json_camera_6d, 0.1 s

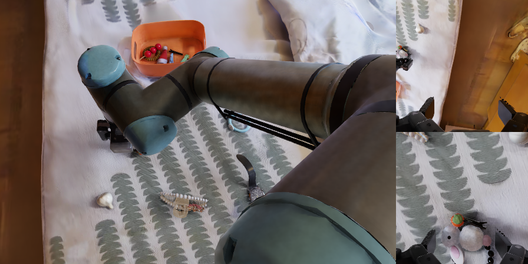R -157 24 788, 0 43 90, -100 6 -3, 82. L -384 59 336, -20 -3 98, -92 34 -18, 88. Camera 760, 0 -42 -91
{"right": {"position": [-0.157, 0.024, 0.788], "rotation": [0.072, 0.901, -0.427, -0.997, 0.064, -0.032], "gripper": 0.082}, "left": {"position": [-0.384, 0.059, 0.336], "rotation": [0.326, 0.941, 0.091, -0.925, 0.337, -0.176], "gripper": 0.088}}

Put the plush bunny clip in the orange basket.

{"right": {"position": [-0.157, 0.025, 0.793], "rotation": [0.073, 0.900, -0.430, -0.997, 0.065, -0.033], "gripper": 0.082}, "left": {"position": [-0.384, 0.059, 0.336], "rotation": [0.326, 0.941, 0.091, -0.925, 0.337, -0.176], "gripper": 0.088}}
